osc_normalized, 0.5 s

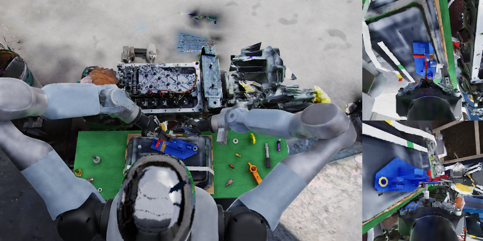R 381 7 625, -1 88 -48, 13 47 87, 13. L 328 26 672, -19 -66 -73, 96 -28 -1, 6. Camera -28 -38 1726, 38 1 -92, 6 -100 1

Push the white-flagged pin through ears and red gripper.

[-0.002, 0.001, 0.000, 0.000, 0.000, 0.000, 1.00, -0.001, -0.017, -0.010, 0.014, 0.015, 0.001, 1.00]
